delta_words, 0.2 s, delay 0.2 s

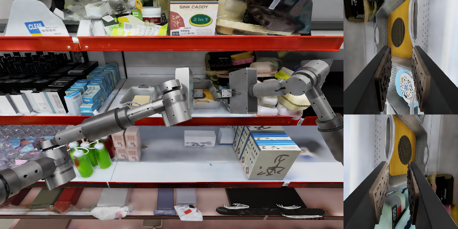R 203 307 609, -35 49 80, -4 -86 51, 18. L 79 304 602, 28 49 83, 1 86 -51, 19. Base. Camera 746, 0 55 83, 100 0 0

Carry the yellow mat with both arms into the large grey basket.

R right 17 up 8 near 55 tipaway 0 open 1 L left 16 up 9 near 54 close 1 B500500500
